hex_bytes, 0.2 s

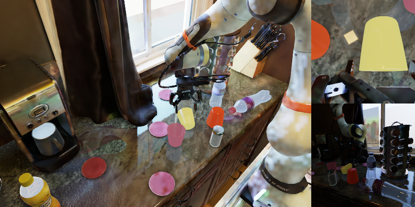R 144 700 730, 8 91 -41, -99 1 -17, 88. Camera 749, 0 66 75, 100 0 0

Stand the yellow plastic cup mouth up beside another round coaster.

7FF7FF806800800800010
